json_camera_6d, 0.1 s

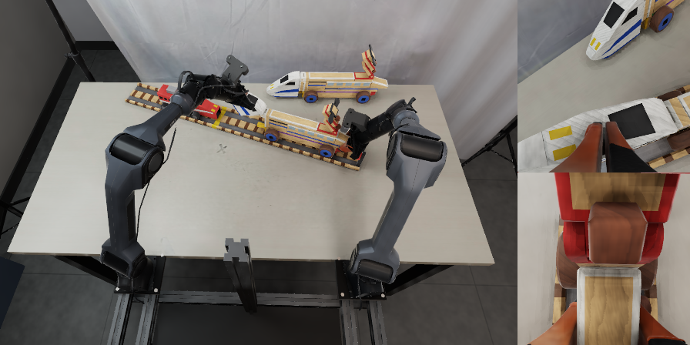R 278 -92 1028, -45 28 85, 36 -81 46, 31. L -49 -246 987, 42 -14 90, 75 61 -26, 2. Camera 903, -2 -50 -86
{"right": {"position": [0.278, -0.092, 1.028], "rotation": [-0.817, -0.511, -0.268, 0.357, -0.812, 0.461], "gripper": 0.031}, "left": {"position": [-0.049, -0.246, 0.987], "rotation": [0.515, -0.779, -0.358, 0.748, 0.612, -0.257], "gripper": 0.002}}

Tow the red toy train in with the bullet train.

{"right": {"position": [0.278, -0.092, 1.028], "rotation": [-0.816, -0.513, -0.268, 0.358, -0.811, 0.462], "gripper": 0.017}, "left": {"position": [-0.068, -0.240, 1.018], "rotation": [0.503, -0.788, -0.356, 0.762, 0.598, -0.247], "gripper": 0.002}}
